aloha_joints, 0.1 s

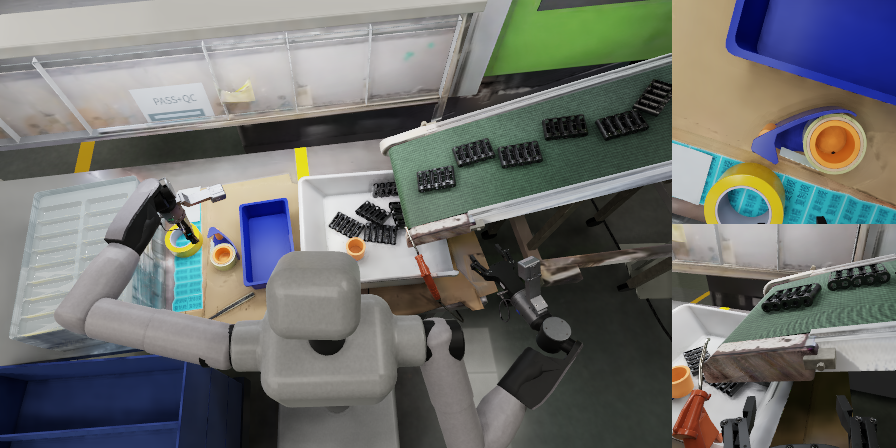R joints -48 16 71 -121 39 20 66, 263 -426 274, 90 36 -24, 37 -93 0, 70. L joints -112 76 121 -93 -17 41 -70, 411 436 159, 9 1 -100, -88 -46 -9, 46. Camera -179 -27 1287, 48 1 -88, -2 -100 -2
[-1.950, 1.326, 2.115, -1.620, -0.291, 0.708, -1.224, 0.66, -0.835, 0.284, 1.234, -2.107, 0.684, 0.356, 1.153, 1.00]

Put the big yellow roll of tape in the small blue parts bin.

[-1.847, 1.276, 2.129, -1.438, -0.397, 0.709, -1.163, 0.65, -0.835, 0.284, 1.234, -2.107, 0.684, 0.356, 1.153, 1.00]
